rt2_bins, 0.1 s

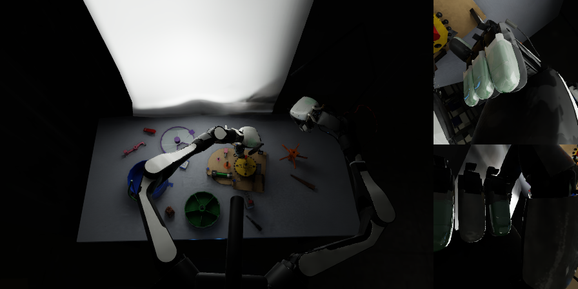R 539 -273 209, -25 34 -91, -82 -57 1, 0, tips 44 82 60, 46 61 67, 19 76 -1, 32 72 -13, 47 73 -29. L 451 -66 72, -44 -16 -89, 45 -89 -6, 18, tips 15 -93 65, 20 -51 71, 9 -76 -4, 27 -74 -14, 44 -77 -30. Camera -31 42 1209, 42 2 -91, 5 -100 0

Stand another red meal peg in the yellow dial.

0 128 128 128 128 128 128 255 128 128 128 128 128 128 128 128 128 128 128 128 128 128 128 113 130 133 123 121 130 192 128 128 128 128 128 128 128 128 128 128 128 128 128 128 128
